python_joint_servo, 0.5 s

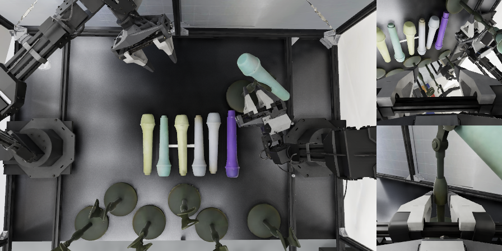R joints 3 17 67 74 -87 -8, 186 -219 135, 94 35 -2, 35 -94 0, 24. L joints 45 17 -20 -43 90 -49, 218 45 287, -46 -51 -73, 18 -86 48, 65. Camera 4 -14 927, 8 -1 -100, 0 -100 1
right.servo_j([0.048, 0.297, 1.172, 1.295, -1.513, -0.134])
right.gripper.move(0.024)
left.servo_j([0.779, 0.293, -0.345, -0.747, 1.570, -0.863])
left.gripper.move(0.065)

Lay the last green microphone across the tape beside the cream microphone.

right.servo_j([-0.384, 0.008, 1.255, 0.757, -1.301, -0.254])
right.gripper.move(0.000)
left.servo_j([0.791, 0.308, -0.392, -0.776, 1.602, -0.848])
